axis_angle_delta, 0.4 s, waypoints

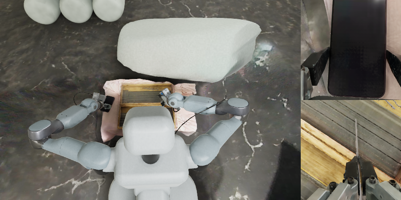R 516 -103 311, 46 22 -86, 56 -82 9, 4. L 537 349 254, 48 -15 -87, -31 -95 0, 78. Camera -169 -9 1533, 50 0 -87, -3 -100 -2

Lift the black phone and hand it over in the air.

right position: 4.1 3.6 0.0; rotation: -0.15 -0.16 0.98 10.1; gripper: 0.0
left position: -0.2 0.2 1.4; rotation: 0.82 -0.18 -0.55 0.5; gripper: 3.6
